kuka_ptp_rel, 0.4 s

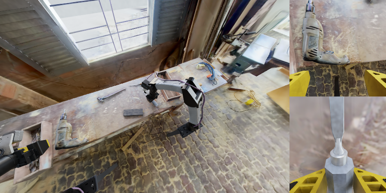R joints 26 120 89 -59 0 11, 352 -257 41, -1 0 -100, 26 -97 0, 29. L joints -2 67 81 -72 4 3, 266 408 290, 54 -10 -84, -12 -99 4, 68. Camera 62 -41 724, 45 -22 -87, -44 -90 0

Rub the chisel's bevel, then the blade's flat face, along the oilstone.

R: PTP_REL {A1 2.66, A2 1.08, A3 2.78, A4 -1.16, A5 -0.27, A6 11.58}
R: GRIP(0.0)
L: PTP_REL {A1 -12.47, A2 -4.33, A3 -8.92, A4 8.89, A5 -4.42, A6 -6.89}
L: GRIP(58.3)
